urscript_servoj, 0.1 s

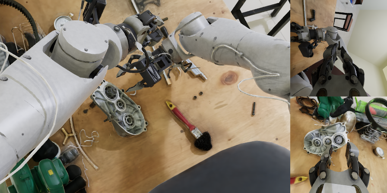R joints -6 -72 -50 -40 -47 -31 -65, 475 -42 103, -6 95 -32, 96 15 25, 43. L joints -42 -84 43 -84 -122 6 -15, 489 -143 351, 27 -74 -62, 21 -58 78, 8. Camera 194 28 1017, 23 -11 -97, -44 -90 0
servoj([-0.1130, -1.2623, -0.8771, -0.6942, -0.8179, -0.5484, -1.1424]) # right
rq_move(164) # right
servoj([-0.7281, -1.4640, 0.7571, -1.4722, -2.1311, 0.1099, -0.2545]) # left
rq_move(237) # left

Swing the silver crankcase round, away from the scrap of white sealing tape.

servoj([-0.1109, -1.2684, -0.8767, -0.6944, -0.8237, -0.5458, -1.1510]) # right
rq_move(161) # right
rq_move(255) # left
